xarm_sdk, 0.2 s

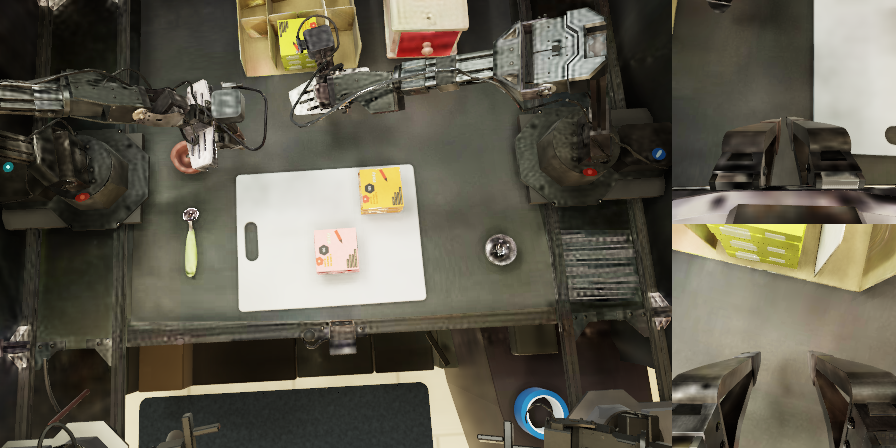R 137 5 60, 40 8 -91, 26 -97 2, 39. L 43 174 90, 2 -58 -81, -100 -5 1, 4. Camera -312 13 1002, 20 -1 -98, -5 -100 0
right.set_servo_cartesian([137.4, 5.0, 59.6, 178.5, -24.0, 15.6])
right.set_gripper_position(576)
left.set_servo_cartesian([42.6, 174.1, 89.8, 179.4, -35.5, -86.6])
left.set_gripper_position(56)

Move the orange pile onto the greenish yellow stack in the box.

right.set_servo_cartesian([80.2, -57.2, 73.5, 178.4, -27.8, 38.1])
right.set_gripper_position(589)
left.set_servo_cartesian([38.0, 123.6, 97.4, 179.3, -38.0, -88.1])
left.set_gripper_position(48)
